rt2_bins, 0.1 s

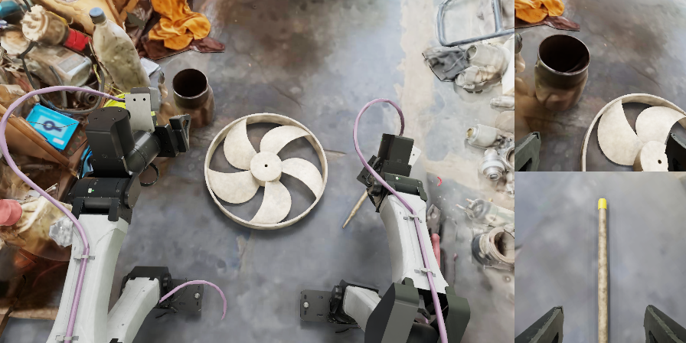R 308 -301 127, 45 -29 -84, -55 -84 0, 47. L 326 195 296, 85 -21 -48, -8 -96 28, 75. Camera -20 -4 898, 38 2 -92, 7 -100 1

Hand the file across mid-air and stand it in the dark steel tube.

0 127 128 125 128 130 127 122 128 128 128 128 128 128 42
